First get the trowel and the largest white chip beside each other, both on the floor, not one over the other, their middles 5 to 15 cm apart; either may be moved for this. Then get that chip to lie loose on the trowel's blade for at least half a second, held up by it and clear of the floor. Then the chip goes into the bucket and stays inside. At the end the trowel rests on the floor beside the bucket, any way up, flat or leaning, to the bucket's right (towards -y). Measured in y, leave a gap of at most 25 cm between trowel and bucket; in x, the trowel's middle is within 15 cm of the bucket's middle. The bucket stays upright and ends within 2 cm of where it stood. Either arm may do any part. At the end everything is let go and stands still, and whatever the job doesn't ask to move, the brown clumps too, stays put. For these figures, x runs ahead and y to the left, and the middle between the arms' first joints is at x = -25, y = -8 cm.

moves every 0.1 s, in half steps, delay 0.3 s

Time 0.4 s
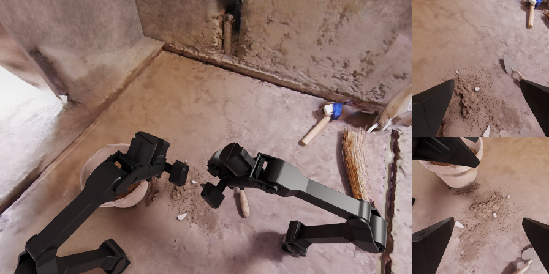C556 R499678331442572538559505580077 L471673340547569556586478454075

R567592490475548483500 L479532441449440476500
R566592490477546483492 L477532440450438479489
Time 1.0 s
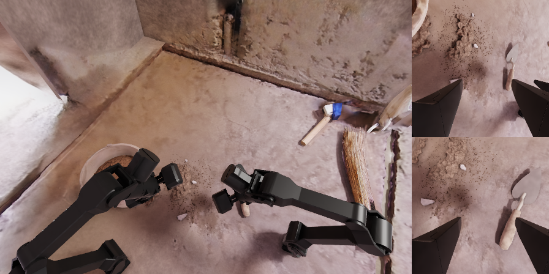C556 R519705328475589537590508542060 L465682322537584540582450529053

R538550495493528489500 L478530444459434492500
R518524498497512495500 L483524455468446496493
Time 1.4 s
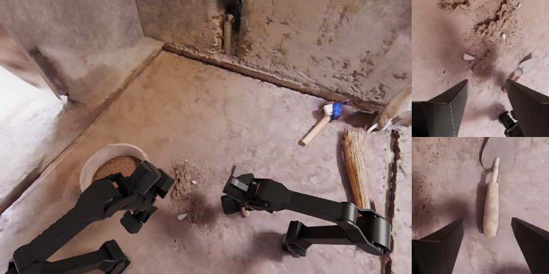C556 R531720326495594534599500515052 L461688311529592528554460574039

L499502494496494499500
hold
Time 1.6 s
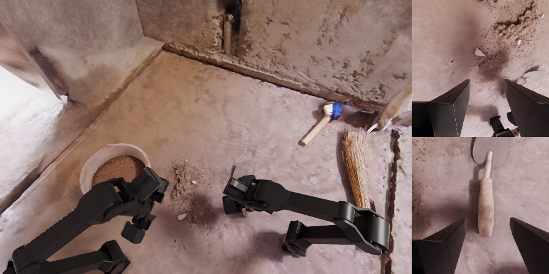C556 R532722326498594533599498511050 L459690307525594523539468586036

hold
hold
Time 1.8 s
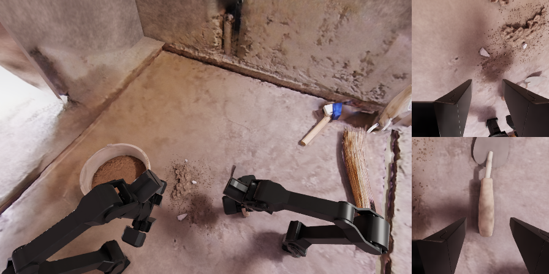C556 R532722326498594533599498511050 L459691305524595521533472590034

hold
R499520506
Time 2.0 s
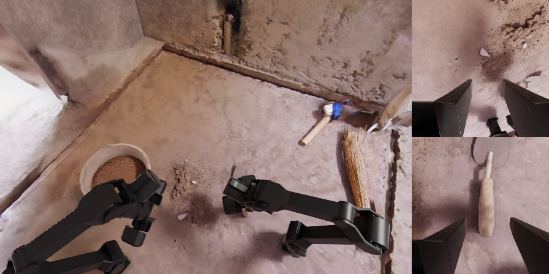C556 R532722326498594533599498511050 L459691305524595521534471590034

R499538513
R499548515
R499546513
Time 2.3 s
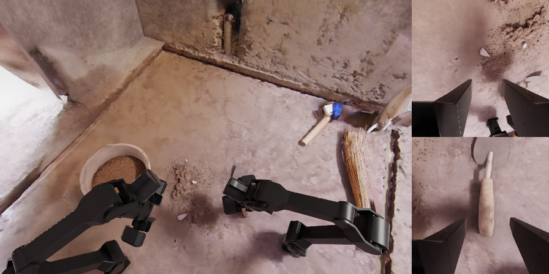C556 R532722326498594533599498511050 L459691305524595521534471590034

R500540508
R501534506
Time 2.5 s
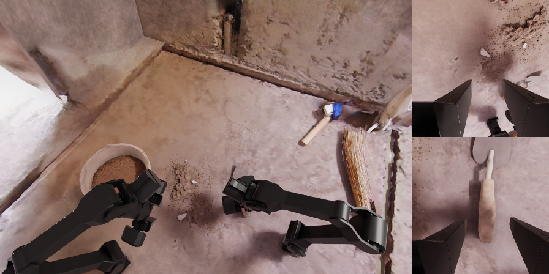C556 R532726327498594533599498511050 L459691305524595521534471590034

R499524504500498500489
R499518502500498500489
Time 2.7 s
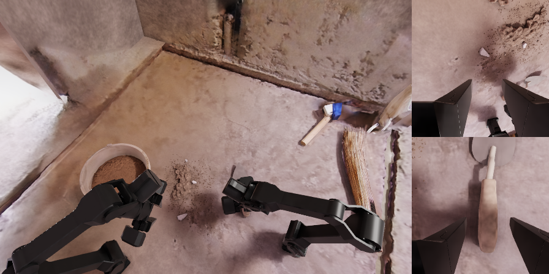C556 R532731328498594533599498511050 L459691305525595521534471590034

R500510502500500500460
R502504500500500500464
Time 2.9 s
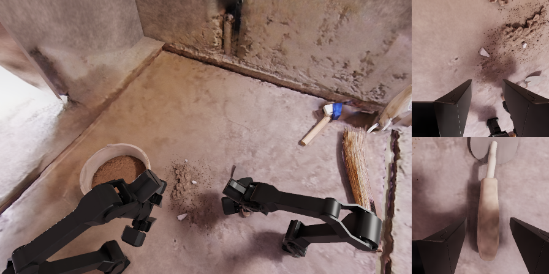C556 R532734329498594533599498511047 L459691305525595521534471590034

R502502500500500500474
R500502500500500500478
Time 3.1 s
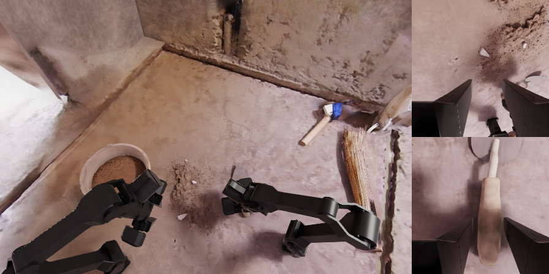C556 R532735329498594534599498512031 L459691305525595521534471590034

R502502500500500500478
R501500498500500500478
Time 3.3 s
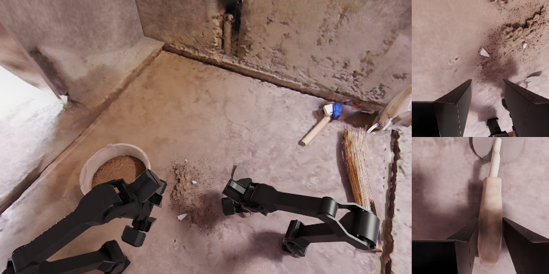C556 R532735329497594534599498512022 L459691305524595521534471590034

hold
hold
hold
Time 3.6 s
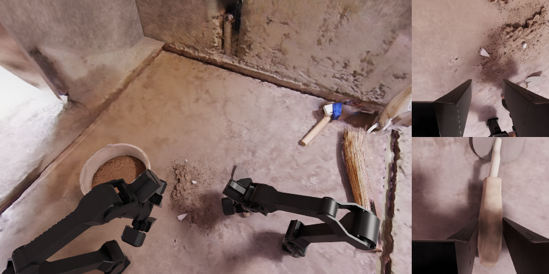C556 R532735329497594534599499512022 L459691305524595521534471590034

hold
R494478493498492499490
R489456488498484499490
R473446474498466499490
R464452462498450499490
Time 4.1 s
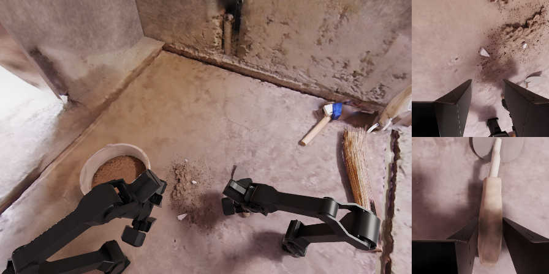C556 R532735329497594534599499513022 L459691305524595521534471590034

R453466450496432499490
R449476443496422499490
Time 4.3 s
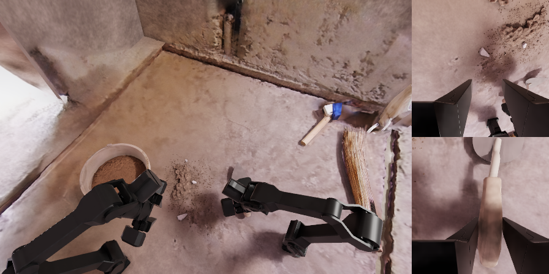C556 R531731327496595532598497520022 L459691305524595521534471590034

R446486439498414499490
R444490440498412500490
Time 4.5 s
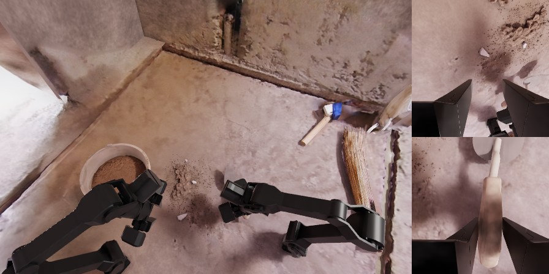C556 R526726323491595529592497539022 L459691305525595521534471590034

R444498440500412502490
R441498438501414506490
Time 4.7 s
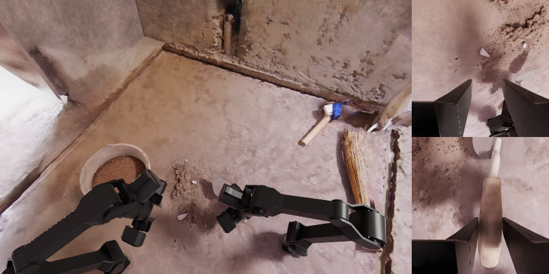C556 R522725318485596525582498557022 L459691305525595521534471590034

R447510443501422506490
R452518446502428508490
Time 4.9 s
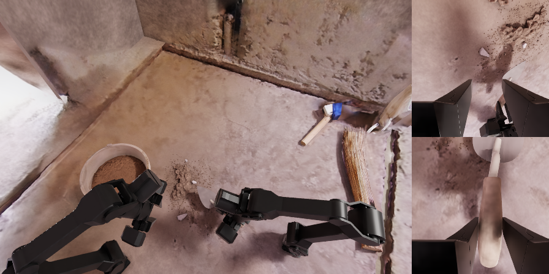C556 R516724310478596516554499584022 L459691305525595521534471590034

R462532456501444506490
R469540464501456506490
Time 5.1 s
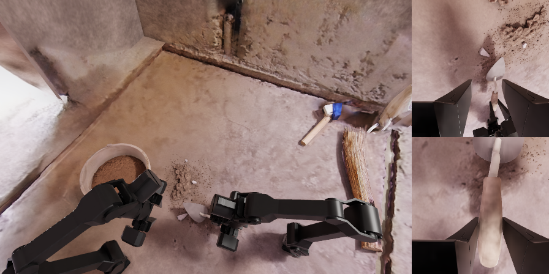C556 R510725304472596509527499596022 L459691305525595521534471590034

R481538480501476504490 L506508501503522505500
R487532489500486502490 L511516501507542513500
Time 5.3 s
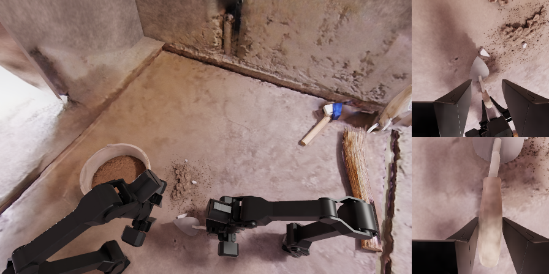C556 R507726300470595503509500600022 L459691305525595521534471590034

R493516496 L514526505511566520500
R498504499 L518530508512578522500
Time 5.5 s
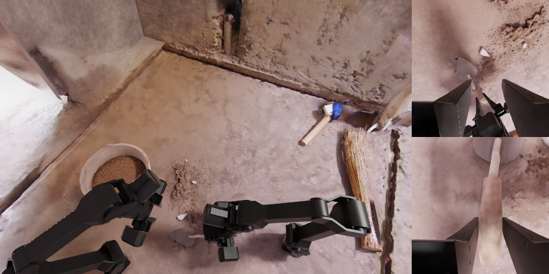C556 R504731297468595498493500600022 L459691305525595521534471590034

R498498500500500502524 L520532507512590522500
R498498500500500502524 L522532507512592522500
